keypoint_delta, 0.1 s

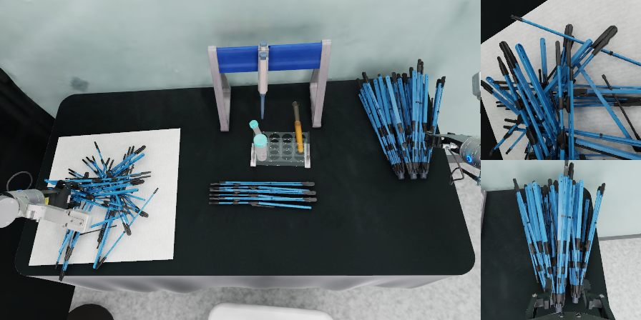R 397 694 366, 4 77 64, 100 2 -9, 40. L -509 785 281, 12 91 40, -27 42 -87, 37. Camera 876, -8 90 42, 100 9 0

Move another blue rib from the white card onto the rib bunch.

R500500500505500500496500500 L501512504500499502498504494
